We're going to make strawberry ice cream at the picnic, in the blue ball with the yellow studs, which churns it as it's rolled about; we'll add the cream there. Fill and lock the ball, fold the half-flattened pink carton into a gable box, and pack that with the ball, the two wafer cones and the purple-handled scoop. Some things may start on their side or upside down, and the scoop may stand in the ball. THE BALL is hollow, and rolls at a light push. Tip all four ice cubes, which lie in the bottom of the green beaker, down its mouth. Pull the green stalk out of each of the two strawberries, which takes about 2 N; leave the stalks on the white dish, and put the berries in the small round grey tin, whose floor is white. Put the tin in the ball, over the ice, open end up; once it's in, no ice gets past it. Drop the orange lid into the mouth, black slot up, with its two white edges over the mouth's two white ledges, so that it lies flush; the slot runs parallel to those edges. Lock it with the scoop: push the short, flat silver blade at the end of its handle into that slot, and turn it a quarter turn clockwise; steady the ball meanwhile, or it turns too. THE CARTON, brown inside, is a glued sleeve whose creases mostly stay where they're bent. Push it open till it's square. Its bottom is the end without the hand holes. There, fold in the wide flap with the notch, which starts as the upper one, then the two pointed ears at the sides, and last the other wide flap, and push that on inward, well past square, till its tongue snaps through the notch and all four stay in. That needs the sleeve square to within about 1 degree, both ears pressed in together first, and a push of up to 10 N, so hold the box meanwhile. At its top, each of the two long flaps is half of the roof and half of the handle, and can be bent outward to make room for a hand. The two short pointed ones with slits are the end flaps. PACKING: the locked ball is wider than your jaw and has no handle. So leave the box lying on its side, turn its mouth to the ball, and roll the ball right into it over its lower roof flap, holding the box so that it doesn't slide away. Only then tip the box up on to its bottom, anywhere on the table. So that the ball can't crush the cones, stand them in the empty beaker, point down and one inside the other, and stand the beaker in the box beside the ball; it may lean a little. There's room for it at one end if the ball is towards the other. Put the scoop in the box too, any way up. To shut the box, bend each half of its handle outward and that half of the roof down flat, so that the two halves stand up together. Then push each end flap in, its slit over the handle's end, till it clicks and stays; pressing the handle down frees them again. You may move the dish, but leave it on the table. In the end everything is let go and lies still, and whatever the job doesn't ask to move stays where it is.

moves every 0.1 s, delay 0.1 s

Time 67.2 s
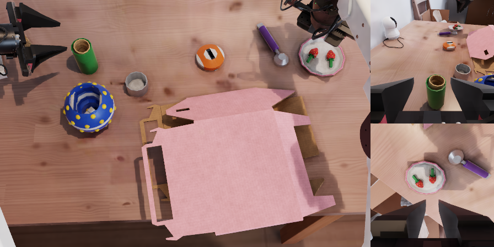C567 R571695378523594525420504560020 L437688374586541531532506405059

L491512500508507517500
L491512501509508518500
L491513501508509518500
L490513501508510518500
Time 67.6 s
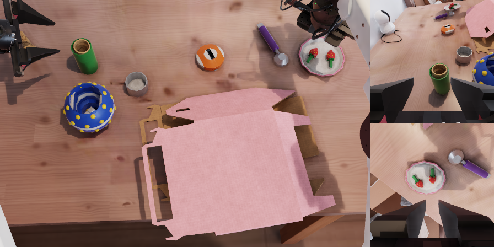C567 R571695378523594525420504560020 L434690375578555529520522405059

L490514502508510518500
L490514501508510518500
L490513502508510518500
L489512503507510518500
